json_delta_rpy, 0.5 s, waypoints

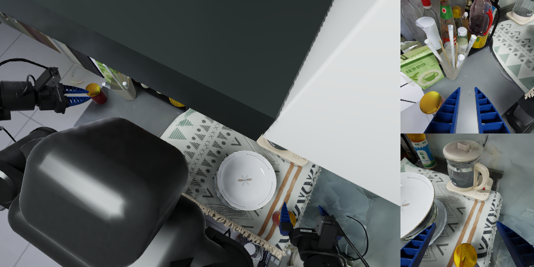R 240 -405 202, 73 34 -60, 41 -91 -1, 102. L 213 398 211, 63 -48 -61, -54 -83 10, 23. Camera 89 -132 963, 26 15 -96, 50 -87 0

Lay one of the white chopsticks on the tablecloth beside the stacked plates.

{"left": {"position": {"x": 21.9, "y": -12.8, "z": -13.2}, "rotation": {"roll": -13.1, "pitch": -29.6, "yaw": 3.4}, "grip": 0.22}}
